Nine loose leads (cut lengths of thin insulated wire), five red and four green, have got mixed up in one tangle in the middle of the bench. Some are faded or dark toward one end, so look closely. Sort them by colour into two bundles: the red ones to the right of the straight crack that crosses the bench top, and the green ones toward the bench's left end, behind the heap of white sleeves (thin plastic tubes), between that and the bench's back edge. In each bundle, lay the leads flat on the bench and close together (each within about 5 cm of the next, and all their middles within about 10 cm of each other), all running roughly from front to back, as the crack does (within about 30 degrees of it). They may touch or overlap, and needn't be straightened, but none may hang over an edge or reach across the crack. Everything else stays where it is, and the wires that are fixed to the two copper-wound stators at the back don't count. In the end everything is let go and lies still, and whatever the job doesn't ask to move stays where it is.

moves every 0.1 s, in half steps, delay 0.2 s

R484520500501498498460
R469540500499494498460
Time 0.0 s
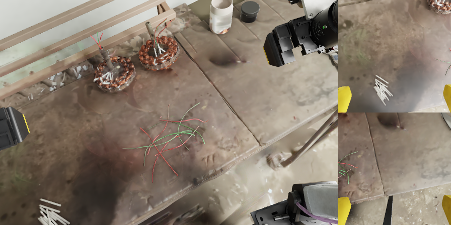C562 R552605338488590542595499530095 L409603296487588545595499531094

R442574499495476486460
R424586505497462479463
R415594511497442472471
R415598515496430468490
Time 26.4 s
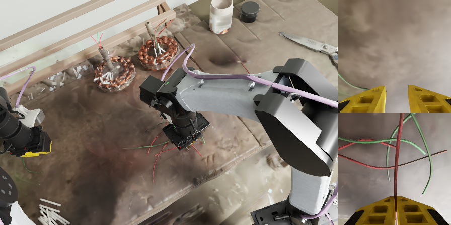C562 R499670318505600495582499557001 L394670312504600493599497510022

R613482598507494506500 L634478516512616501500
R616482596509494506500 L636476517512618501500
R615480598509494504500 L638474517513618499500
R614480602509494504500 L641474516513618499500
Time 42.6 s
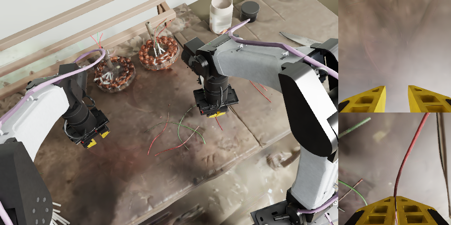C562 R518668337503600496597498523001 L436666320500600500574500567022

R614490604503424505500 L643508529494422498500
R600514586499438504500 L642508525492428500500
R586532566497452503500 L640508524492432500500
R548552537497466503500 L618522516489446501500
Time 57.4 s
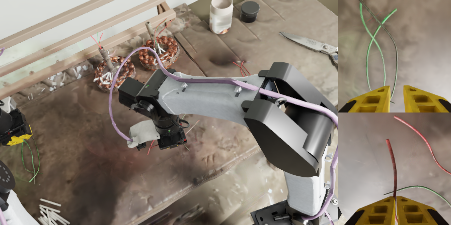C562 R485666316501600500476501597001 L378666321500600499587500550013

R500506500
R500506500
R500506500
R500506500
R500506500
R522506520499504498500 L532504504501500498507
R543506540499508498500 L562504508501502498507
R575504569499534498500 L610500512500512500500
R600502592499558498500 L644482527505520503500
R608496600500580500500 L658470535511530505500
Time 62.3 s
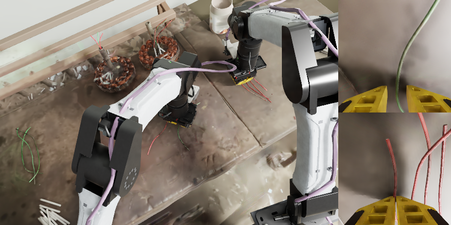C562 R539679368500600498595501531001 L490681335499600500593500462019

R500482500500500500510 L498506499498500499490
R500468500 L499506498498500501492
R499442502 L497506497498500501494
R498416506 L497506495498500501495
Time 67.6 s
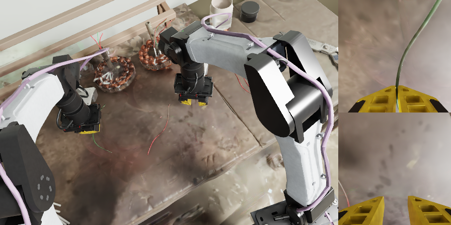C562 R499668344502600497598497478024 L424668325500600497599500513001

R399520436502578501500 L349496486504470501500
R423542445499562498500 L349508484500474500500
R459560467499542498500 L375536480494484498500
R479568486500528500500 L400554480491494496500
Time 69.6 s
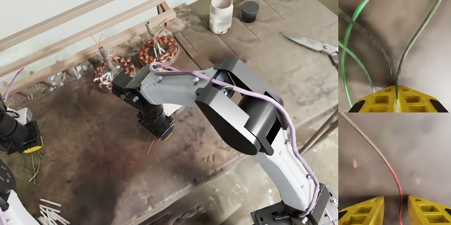C562 R474680329500600500575500434024 L380679319500600499591500541001

R505504497
R505504497
R505504497
R505504497
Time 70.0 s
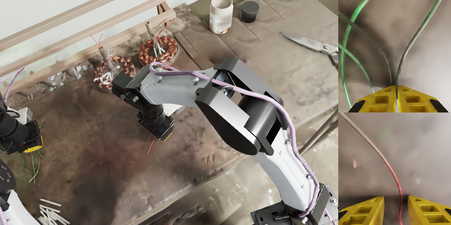C562 R474680329500600499575500433024 L381679319500600499591500541001

R505504497
R505506497501500498494 L498498499500500500514
R505508497501500498494 L498496499500500500513
R507508498499500498489 L498478499500500500509
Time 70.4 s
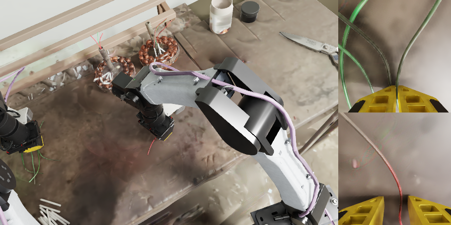C562 R474680329500600500575500433023 L381679319500600499591500541003

R507508498499500498490 L498460499
R507508498499500498492 L498430499
R505508497499500498494 L498406499
R505508497499500498495 L501390496
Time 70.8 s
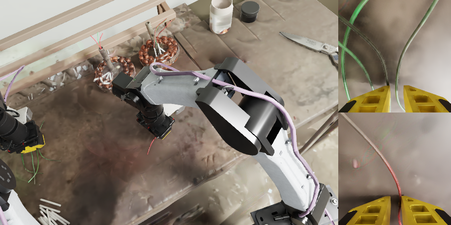C562 R474680329500600500574500433009 L381678320501600499591500541013

R505508497 L504402493
R505508497 L505396489
R505508497 L507386487
R505508497 L505390489
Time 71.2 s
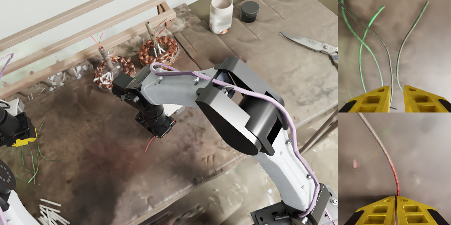C562 R474680329500600500574500433001 L380668321501600499591500541013

R505496497 L507414487
R505484497 L511442482
R505466497 L511460482
R505452497 L505462489
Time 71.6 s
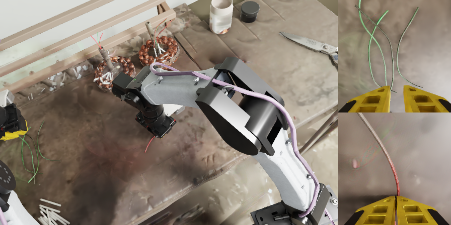C562 R474680329500600500574500433001 L379658321501600499591500541013

R502442499 L502462492
R492434506 L501462496
R487436509505500505500 L501464498505500503500
R487436509506500508500 L498472499
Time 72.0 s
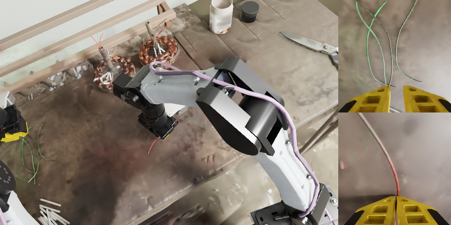C562 R477679327504600497574495433001 L380657320502600497591499541013

R487436509506500508500 L498486499
R485432511506500508500
R482428514508500510500 L500506500
R482428514508500510500 L499508502
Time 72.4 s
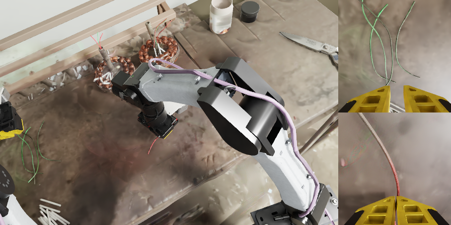C562 R477677327506600496574493433001 L380652320500600499591500541013

R487434511508500510500 L499506502
R487438511508500510500 L499506502
R487442511508500510500 L499506502
R484442512510500511500 L499506502
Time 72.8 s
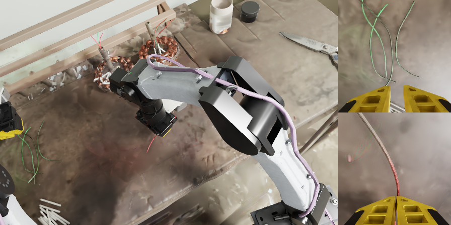C562 R477675327506600495574493433001 L381652320500600499591500541013

R482442512509500513500 L500506500
R482442514509500513500 L500506500
R484448512510500511500 L500506500
R490466508506500508500 L500506500
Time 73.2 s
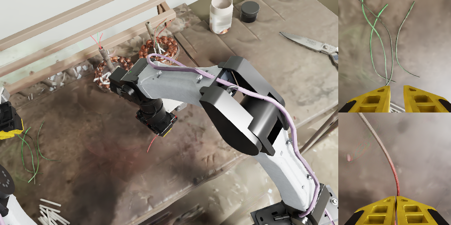C562 R477673327505600496574493433001 L380652320500600500591500541013

R498490501 L500506500
R502506499 L500506500
R502510499 L500506500
R502510501 L500506500
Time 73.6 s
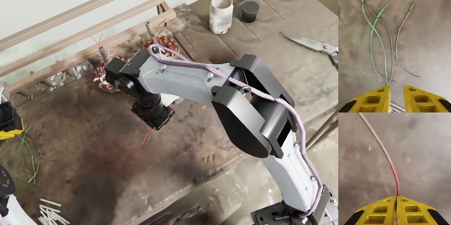C562 R475666329500600500574500433001 L380652320500600500591500541013

R502510501 L500506500
R502510501 L500506500
R502510501 L500506500
R502510501 L500504500
R500508500
R502508501
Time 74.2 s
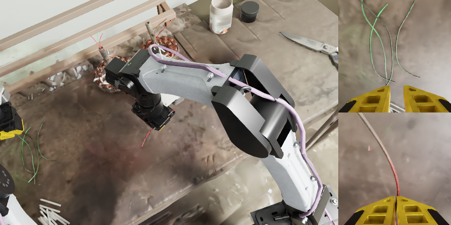C562 R475666329500600500574500433001 L380653320500600499591500541013

R502508501
R524508510499498498500
R548508523501494498500
R587504545501476498500
R611490564501458502500
R621470577506436510500
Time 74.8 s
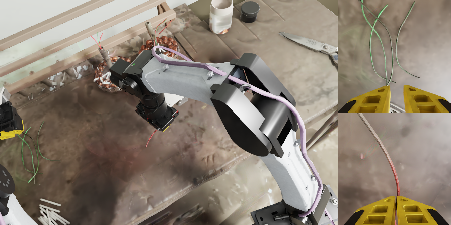C562 R480670329503600497575496434001 L380653320500600499591500541013

R620460581509420513500
R617464576509410513500
R617470574508404510500
R619476574506402508500
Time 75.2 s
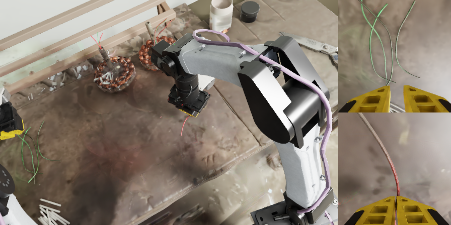C562 R501670340504600495587494451001 L380653320500600499591500541013

R622476573506400508500
R620478572508402508500
R620480570509404506500
R598496561509422506500
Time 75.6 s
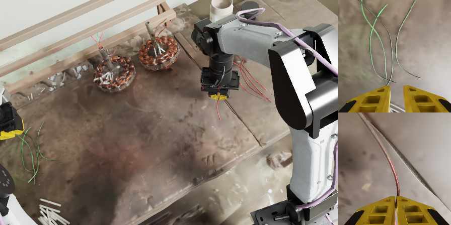C562 R522670351502600495599497487001 L380653320500600499591500541013

R575510553509440506500
R537532541507458506500
R513552528505470505500
R497548518505480503500
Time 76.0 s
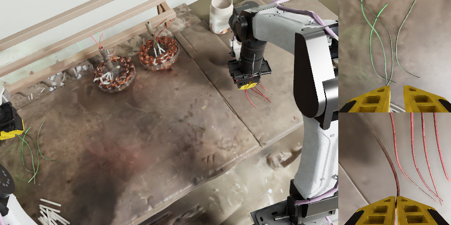C562 R541671359502600496599499517001 L380653320500600499591500541013

R493538511505488503500
R491518512507492504500
R493506513507494506500
R493502511505494505500
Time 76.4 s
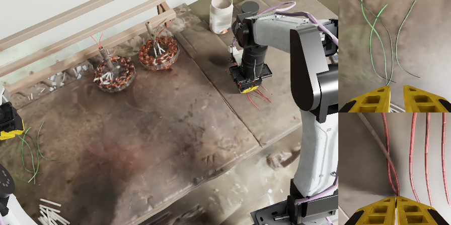C562 R542678360502600496597499525001 L380653320500600499591500541013

R492502506503494505500
R493500504501494504500
R493500504501494504500
R493500504
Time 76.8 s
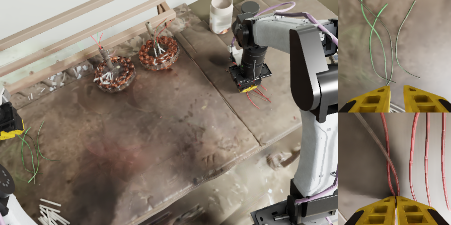C562 R542678361502600498597499526001 L380653320500600499591500541013

R493500502
R495500503
R495500503
R496500501
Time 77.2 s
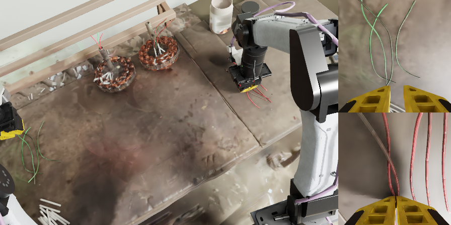C562 R542678361501600498596499528001 L380653320500600499591500541013

hold
hold
hold
hold
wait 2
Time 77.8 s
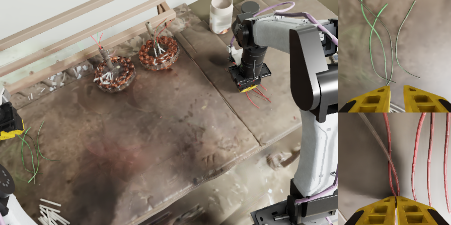C562 R541678361501600498596500528001 L380653320500600499591500541013

hold
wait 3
R501498502500502500514
R501496502500502500514
R501478502501502498510
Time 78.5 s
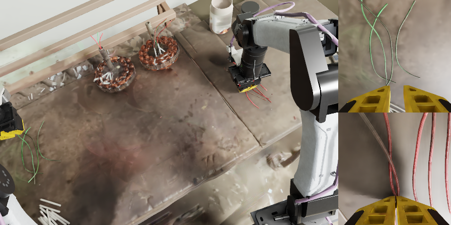C562 R541678361500600498596501528003 L380653320500600499591500541013

R504462499
R505416497
R506376493
R507354489
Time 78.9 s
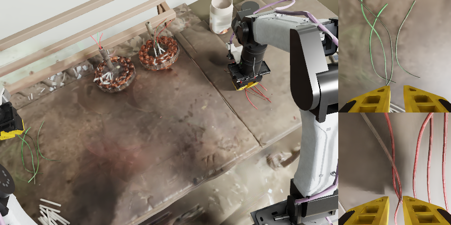C562 R540676363499600499596501528014 L380653320500600499591500541013

R508344484
R513386474
R513434466495502497500
R513472464493502496500
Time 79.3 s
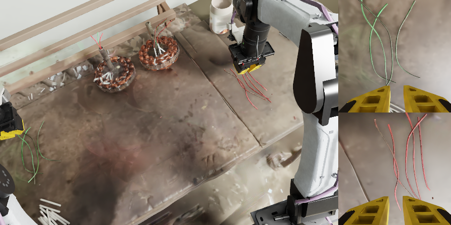C562 R540658367498600501596501528014 L380653320500600499591500541013

R511482472495500497500
R509482480
R508482484
R506482485
